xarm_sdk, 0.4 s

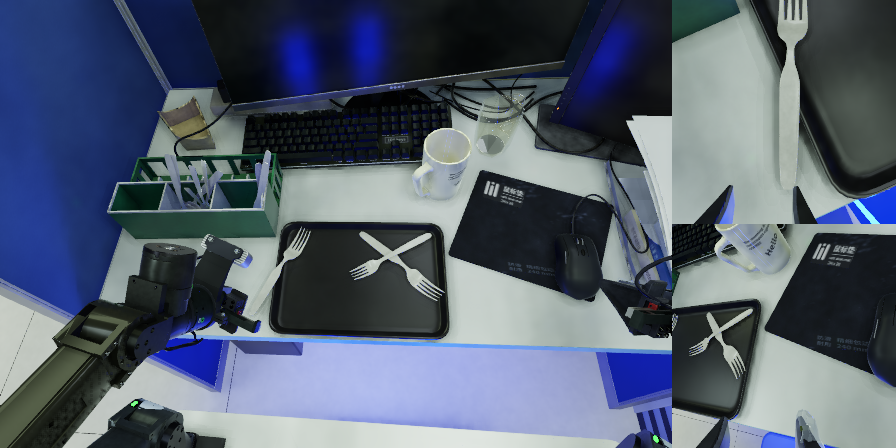R 209 -278 204, 65 47 -59, 17 -86 -49, 30. L 222 239 83, 50 -20 -84, -39 -92 0, 28. Camera -2 3 723, 49 11 -87, 7 -99 -9
right.set_servo_cartesian([209.0, -277.8, 203.6, -140.6, -39.8, -16.5])
right.set_gripper_position(289)
left.set_servo_cartesian([222.5, 238.9, 83.5, -179.7, -32.4, -23.0])
left.set_gripper_position(272)

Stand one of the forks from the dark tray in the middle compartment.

right.set_servo_cartesian([209.0, -277.7, 203.5, -140.6, -39.8, -16.5])
right.set_gripper_position(288)
left.set_servo_cartesian([213.3, 232.1, 71.3, -179.6, -30.2, -24.6])
